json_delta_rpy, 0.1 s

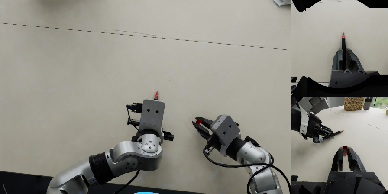R 315 -86 35, 51 78 -35, 84 -55 0, 10. L 328 24 13, 75 0 -66, -1 -100 -1, 9. Camera 69 6 939, 31 5 -95, 15 -99 0

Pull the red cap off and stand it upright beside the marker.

{"right": {"grip": 0.00}, "left": {"grip": 0.00}}
